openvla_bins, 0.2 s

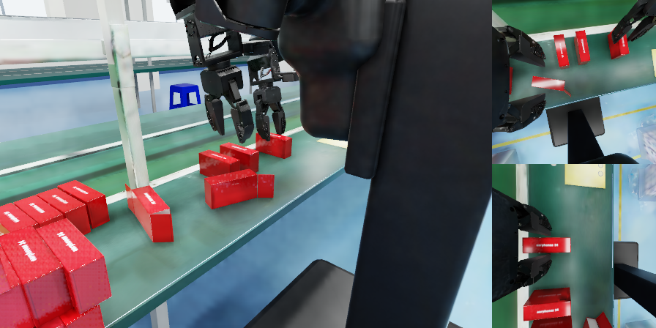R 93 -90 1062, 18 96 22, -66 28 -70, 51. L -33 -59 734, 14 87 47, 62 29 -73, 68. Camera 375, 1 -93 -38

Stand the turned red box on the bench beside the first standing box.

126 114 124 128 128 129 168 124 133 122 122 134 142 210
